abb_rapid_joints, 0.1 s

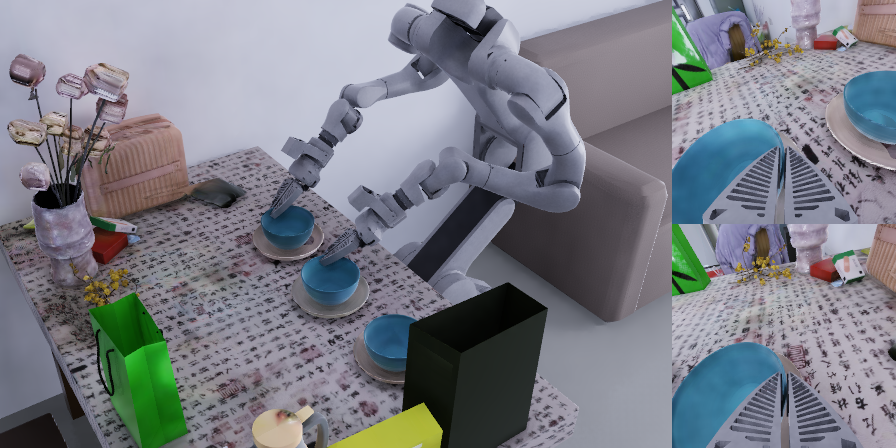R joints -106 -19 22 -145 44 -42 -10, 360 -312 71, 75 6 -66, -7 -98 -16, 6. L joints 82 13 42 -141 15 57 12, 365 -46 75, 74 -29 -61, -47 -87 -15, 6. Camera 1250 1304 1288, -46 -68 -56, -83 56 0
T_ROB_R: MoveAbsJ [-105.8,-18.6,22.2,-145.1,44.5,-42.3,-9.9], vmax, fine, tool0;
T_ROB_R: g_MoveTo 6.3;
T_ROB_L: MoveAbsJ [82.0,12.6,41.7,-140.6,14.8,57.4,11.6], vmax, fine, tool0;
T_ROB_L: g_MoveTo 6.2;

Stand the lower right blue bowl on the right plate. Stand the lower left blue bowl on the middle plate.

T_ROB_R: MoveAbsJ [-105.8,-19.0,21.0,-143.6,42.9,-40.2,-8.7], vmax, fine, tool0;
T_ROB_R: g_MoveTo 28.4;
T_ROB_L: MoveAbsJ [82.6,12.7,41.0,-138.9,14.5,55.1,11.7], vmax, fine, tool0;
T_ROB_L: g_MoveTo 28.2;
